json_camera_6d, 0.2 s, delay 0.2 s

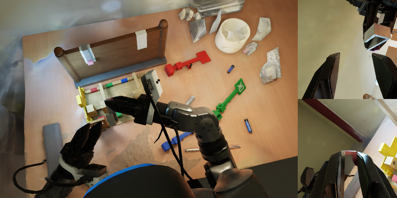R -87 7 519, -97 -22 12, 18 -29 94, 18. L -124 62 495, 52 -84 -19, 34 0 94, 41. Camera 687, 0 -34 -94
{"right": {"position": [-0.087, 0.007, 0.519], "rotation": [0.170, -0.932, -0.319, 0.179, -0.289, 0.940], "gripper": 0.018}, "left": {"position": [-0.124, 0.062, 0.495], "rotation": [0.787, 0.549, -0.281, 0.338, -0.003, 0.941], "gripper": 0.041}}

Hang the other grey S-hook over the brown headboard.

{"right": {"position": [-0.085, 0.006, 0.511], "rotation": [0.239, -0.936, -0.258, 0.187, -0.216, 0.958], "gripper": 0.000}, "left": {"position": [-0.111, 0.074, 0.504], "rotation": [0.815, 0.550, -0.184, 0.267, -0.075, 0.961], "gripper": 0.041}}
